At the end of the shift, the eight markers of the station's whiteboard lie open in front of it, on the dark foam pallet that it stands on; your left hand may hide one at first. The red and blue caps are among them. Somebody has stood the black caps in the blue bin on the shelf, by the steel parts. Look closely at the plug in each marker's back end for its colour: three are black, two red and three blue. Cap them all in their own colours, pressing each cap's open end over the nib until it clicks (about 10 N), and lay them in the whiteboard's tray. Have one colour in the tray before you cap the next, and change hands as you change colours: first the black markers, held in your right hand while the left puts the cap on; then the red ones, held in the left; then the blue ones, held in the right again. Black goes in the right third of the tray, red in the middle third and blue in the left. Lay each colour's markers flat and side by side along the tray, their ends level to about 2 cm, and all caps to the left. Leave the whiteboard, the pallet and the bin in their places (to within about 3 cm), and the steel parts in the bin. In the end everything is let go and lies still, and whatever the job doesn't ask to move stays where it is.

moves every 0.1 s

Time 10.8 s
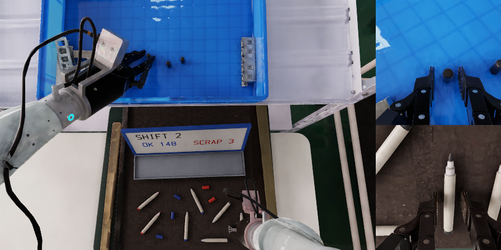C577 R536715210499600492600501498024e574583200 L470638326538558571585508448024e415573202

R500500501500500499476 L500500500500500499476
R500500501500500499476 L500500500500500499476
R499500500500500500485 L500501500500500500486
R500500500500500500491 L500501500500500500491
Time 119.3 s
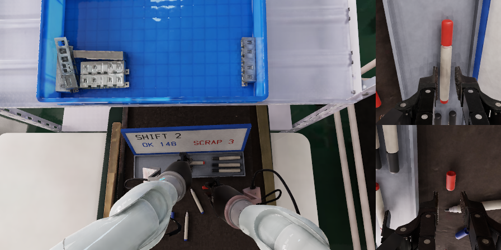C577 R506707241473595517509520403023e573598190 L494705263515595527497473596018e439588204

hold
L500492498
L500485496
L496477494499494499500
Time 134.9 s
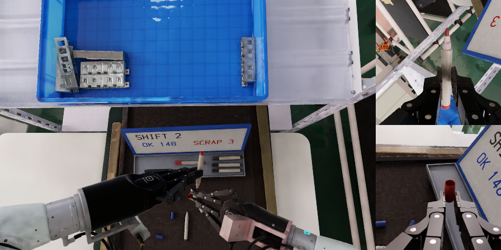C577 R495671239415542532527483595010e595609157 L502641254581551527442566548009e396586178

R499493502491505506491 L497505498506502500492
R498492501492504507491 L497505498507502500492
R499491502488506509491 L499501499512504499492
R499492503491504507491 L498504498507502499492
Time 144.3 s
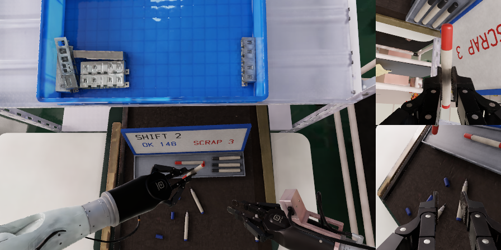C577 R523675231420552529558561554023e608597155 L497674255570564532453507588009e403599174

R523534472491500491500 L498524504502503510492
R528540468490500489500 L501526503503505511492
R519531472492498492500 L502514505502503507492
R520529473493499492500 L501513504502503507492
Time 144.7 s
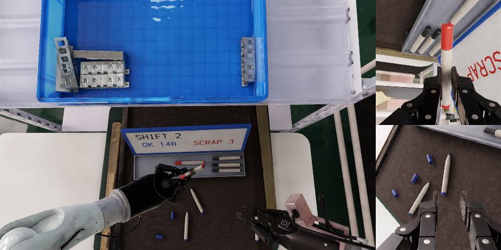C577 R530683226425561526565560547023e611594154 L496683255562572530457499590009e406599178

R525533471491500490500 L499517505502505510492
R528537468490500489500 L500520503502506511492
R527535469489501487500 L502517505502507513492
R526532472488502485500 L501518504501508516492
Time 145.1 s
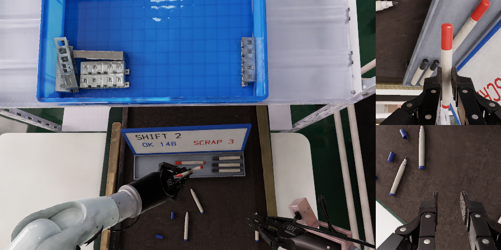C577 R539692219435573521575557535023e614591154 L494693255550582527466490594009e412598184

R524529474488501484500 L504514505501509517492
R522527477489501484500 L506511507501510517492
R515520481494499489500 L507503506501506509492
R513519483493499489500 L507501506501506509492
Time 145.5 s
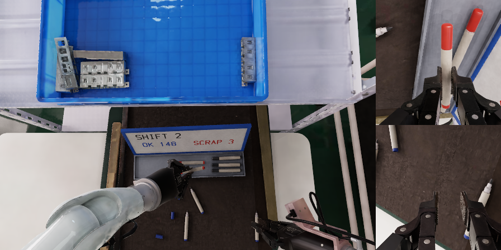C577 R544698216447584514584548524023e614587159 L494698256535591523479484596009e423595194

R514522482489502486500 L500506504500508514492
R511519485489501484500 L505505503499510515492
R511518485488501484500 L508501505499509513492
R511516487489502483500 L506501505499507510492
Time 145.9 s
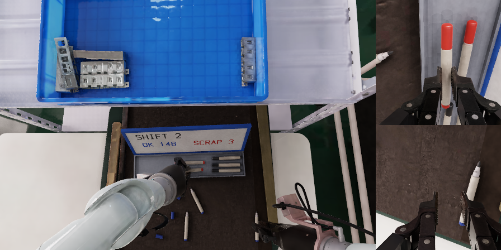C577 R545701214463593504593536511023e609587171 L493702256519596518493483598009e436592201

R511516488490503482500 L506501505499505507492
R511515488492502482500 L504503504500502503492
R512515490493503481500 L503504503
R513515491495504481500 L501505502
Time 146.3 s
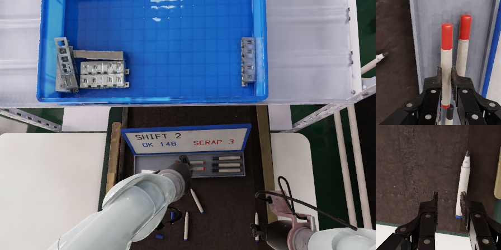C577 R545704212481598496598519501023e598588183 L494703258516597518497483598009e442591203

R512513493496504481500 L500507501
R513511494497502486500 L501505501e502496503
R512509496498500491500 L500504501e501495503
R515508495499499494500 L500500503
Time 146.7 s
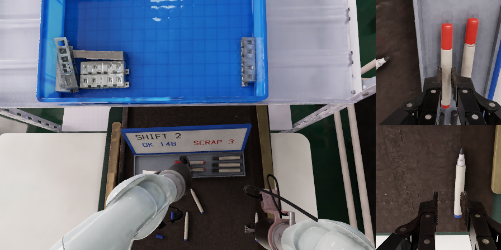C577 R545706212496600492600504494023e586589190 L494705257515597517497483599009e442590204

R513507495499499496500 L499498504
R513506496499499496500 L500499502
R513506496500499497500 L500499502
R512505496500498497500e502498501
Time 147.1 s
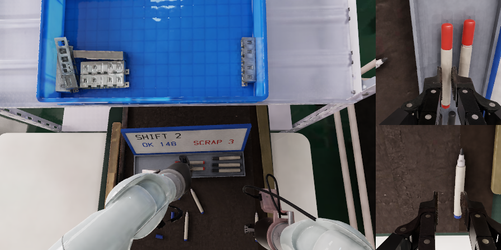C577 R546707211497600492600503495023e586589190 L494705258515597518497483598009e442590204

R513506495500499497500e501498501
R508503497
R504502499
R503502498
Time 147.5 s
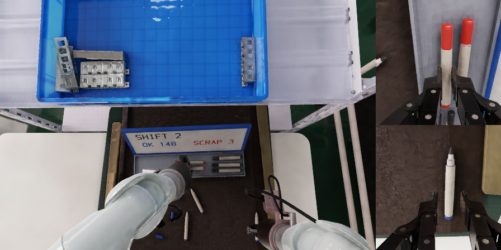C577 R548708211499600492600501495023e586589190 L494705258515597518497483598009e442590204

R502501498
hold
hold
hold
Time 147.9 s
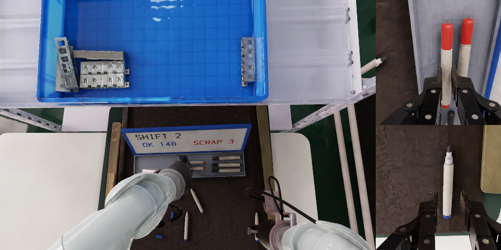C577 R548708210499600492600501495023e586589190 L494705258515597518497483598009e442590204

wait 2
L500500500500500500514
L500499500500500500510
L500499500500500500507
hold
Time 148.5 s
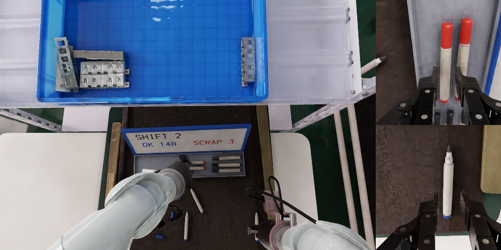C577 R548708210499600492600501495023e587589190 L494705258515597518497482598018e442590204

L500493498
L500485496
L498476493499494499500
L496472490497488498500
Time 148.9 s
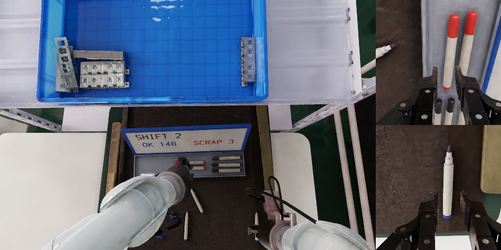C577 R548708210499600492600501495023e587589190 L494699255516597517490485598018e439588204

L490487487497486498500e483493500
L486503483497483498500e481501495
L484511480496482498500
L485511480496483498500
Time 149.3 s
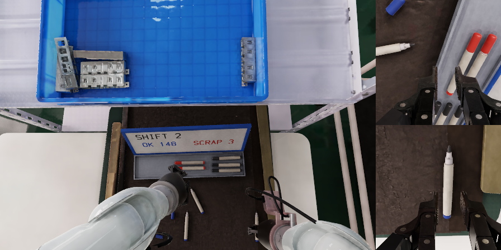C577 R548708210499600492600501495023e587589190 L490698249515598516465490593018e433588203

L487508481496483498500
L489507482496482498500
L491505485496482497500
L492505487495483497500
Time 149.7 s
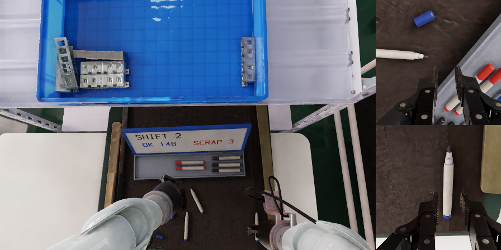C577 R548708210499600492600501495023e587589190 L486700243515598514442497581018e429591200

L491505489495482498500
L493505489495482499500
L493504489496482499500
L495502490496482498500
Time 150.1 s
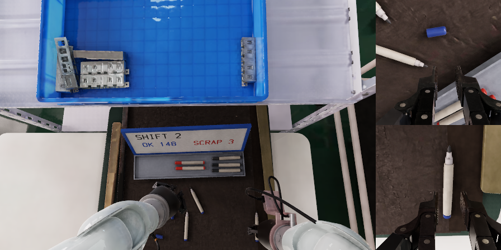C577 R548708210499600492600501495023e587589190 L483701240514598512422504562018e428593198

L495502490496483498500e495498499
L494502491496482499500e496496501
L495500494496482499500
L496500496496483498500
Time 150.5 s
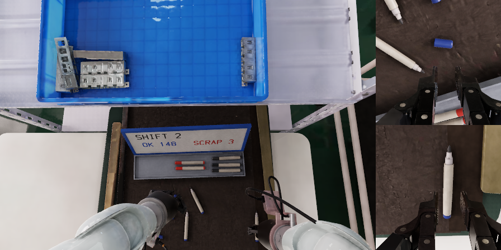C577 R548708210499600492600501495023e587589190 L482702237514599510408509539018e427593198

L497501495496482498500
L495503494496481499500
L496503495497482499500
L498503496497482499500e500497502
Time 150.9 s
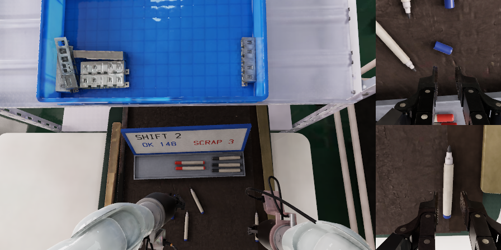C577 R548708210499600492600501495023e587589190 L480702235513599508401512512018e427594197

L500503496497482499500e500496503
L498501500497482499500
L498501501497482499500
L499502498497482499500
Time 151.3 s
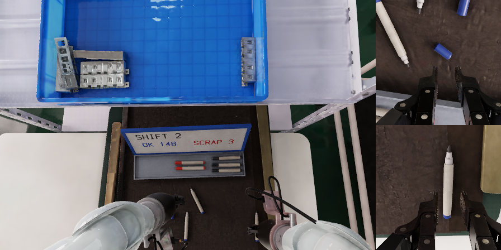C577 R548708210499600492600501495023e587589190 L480703235513599507402514487018e427593198

L500504497497482499500
L500504497497482499500e503498503
L501504498496482500500e504496504
L500502501497482500500
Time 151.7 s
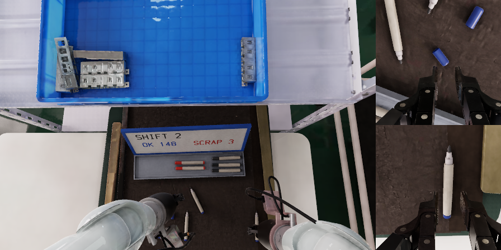C577 R548708210499600492600501495023e587589190 L479704234512599506411513457018e429593198

L501502502497482499500
L501504499497482499500
L500504497496481500500
L502504497496482500500e504497504
